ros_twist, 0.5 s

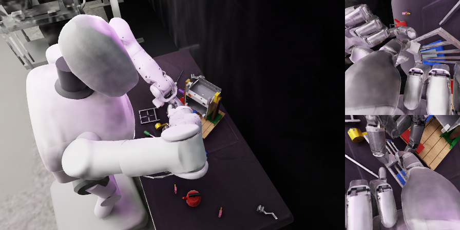R 349 -53 117, 23 73 -64, 76 27 59, 34, tips -52 -73 197, -49 -116 197, -27 -77 96, -7 -80 91, 11 -88 81. L 356 -45 111, -52 -71 -47, 72 -7 -69, 16, tips -45 82 191, -46 107 192, -27 77 97, -6 80 92, 12 87 83. Camera 120 -559 1063, 22 52 -83, 92 -40 -1

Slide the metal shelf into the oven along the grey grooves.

right_twist: {linear: {x: 0.002, y: 0.010, z: -0.010}, angular: {x: 0.01, y: 0.02, z: 0.00}}
right_gripper: {position: 0.024}
right_thumb: {thumb_x: 0.005, thumb_y: -0.009, thumb_z: -0.003}
right_index: {index_x: 0.004, index_y: 0.011, index_z: -0.003}
right_middle: {middle_x: 0.000, middle_y: 0.000, middle_z: 0.000}
right_ring: {ring_x: 0.000, ring_y: 0.000, ring_z: 0.000}
right_little: {little_x: 0.000, little_y: 0.000, little_z: 0.000}
left_twist: {linear: {x: 0.000, y: 0.000, z: 0.000}, angular: {x: 0.00, y: 0.00, z: 0.00}}
left_gripper: {position: 0.000}
left_thumb: {thumb_x: 0.000, thumb_y: 0.000, thumb_z: 0.000}
left_index: {index_x: 0.000, index_y: 0.000, index_z: 0.000}
left_middle: {middle_x: 0.000, middle_y: 0.000, middle_z: 0.000}
left_ring: {ring_x: 0.000, ring_y: 0.000, ring_z: 0.000}
left_little: {little_x: 0.000, little_y: 0.000, little_z: 0.000}
